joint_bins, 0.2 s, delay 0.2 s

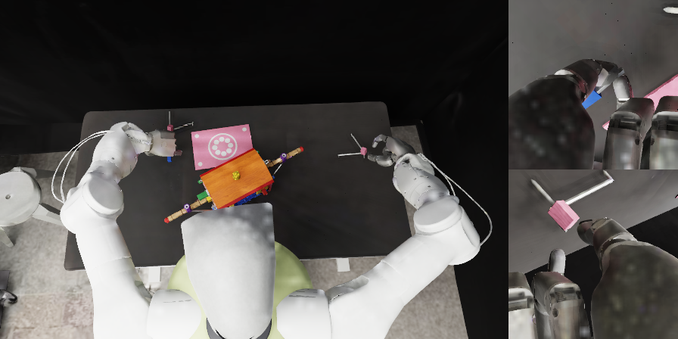R joints 107 -54 -72 66 -28 -17 18, 518 -469 86, 28 42 -86, -81 58 1, 26, tips -41 -75 199, -37 -107 197, -20 -74 103, 1 -77 96, 20 -84 87. L joints 94 -27 -58 44 -119 -47 33, 552 259 38, 33 6 -94, 19 -98 0, 1, tips -38 88 191, -38 96 191, -20 74 102, 0 76 96, 18 82 86. Camera 58 -20 1217, 33 -2 -94, -3 -100 1

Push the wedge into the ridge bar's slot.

128 128 128 128 128 128 128 76 128 128 128 128 128 128 128 128 128 128 128 128 128 128 128 132 126 130 135 133 134 129 0 128 128 128 128 128 128 128 128 128 128 128 128 128 128 128
